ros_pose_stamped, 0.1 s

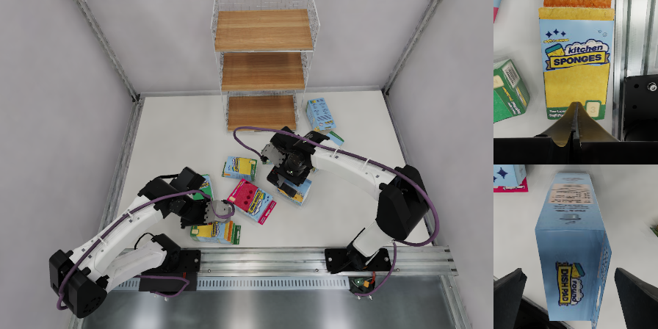R 228 -113 122, 16 14 -98, 83 -56 5, 85. L 101 187 112, -3 -41 -91, -100 7 0, 0. Camera -158 15 939, 49 3 -87, 0 -100 -4
right_pose: {position: {x: 0.2283, y: -0.1127, z: 0.1218}, orientation: {x: -0.877, y: -0.469, z: -0.102, w: 0.025}}
right_gripper: {position: 0.0852}
left_pose: {position: {x: 0.1008, y: 0.1870, z: 0.1123}, orientation: {x: 0.668, y: -0.714, z: 0.143, w: 0.154}}
left_gripper: {position: 0.0000}

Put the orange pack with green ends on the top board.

right_pose: {position: {x: 0.2283, y: -0.1127, z: 0.1218}, orientation: {x: -0.877, y: -0.469, z: -0.101, w: 0.025}}
right_gripper: {position: 0.0455}
left_pose: {position: {x: 0.1009, y: 0.1871, z: 0.1123}, orientation: {x: 0.668, y: -0.714, z: 0.143, w: 0.153}}
